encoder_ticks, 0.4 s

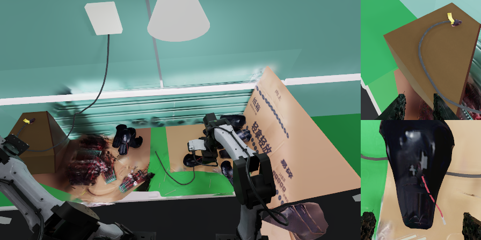R joints 15 115 90 -64 -15 -82, 360 -88 76, -4 25 -97, 99 12 -1, 80. L joints 57 93 105 -48 1 -2, 250 612 351, 45 67 -59, 84 -54 3, 28. Camera -17 -23 865, 60 6 -80, 3 -100 -5
2220,3352,3072,1324,1882,1112,80,2693,3106,3242,1498,2056,2026,28

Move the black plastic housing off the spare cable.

2240,3370,2996,1423,1885,1134,80,2693,3106,3242,1498,2056,2026,28
